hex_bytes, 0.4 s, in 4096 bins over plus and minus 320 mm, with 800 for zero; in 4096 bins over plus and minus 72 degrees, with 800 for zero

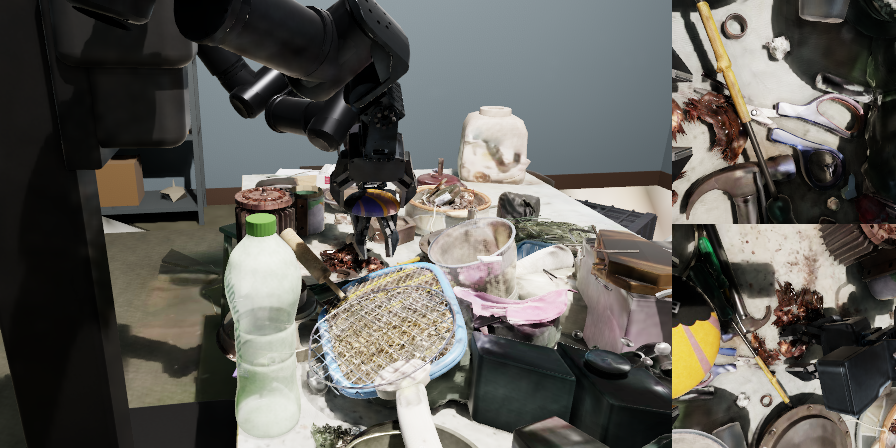R 58 273 844, 0 86 50, 100 0 0, 87. L 82 434 1021, 7 92 -40, -98 -2 -22, 45. Camera 476, 0 34 94, 100 -1 0

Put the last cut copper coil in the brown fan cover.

8008008008008008009167FE8048697FF80280292A
